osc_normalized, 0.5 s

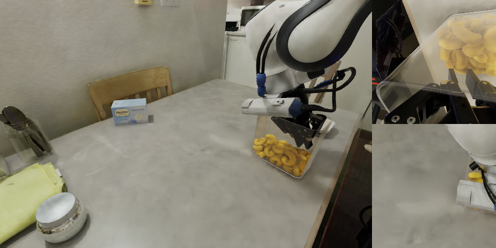R 405 -65 73, -43 -20 -88, 88 -31 -36, 19. Camera 350 437 374, 60 -61 -51, -72 -70 -2

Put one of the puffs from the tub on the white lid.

[-0.008, -0.004, -0.109, 0.001, 0.004, 0.000, 0.57]
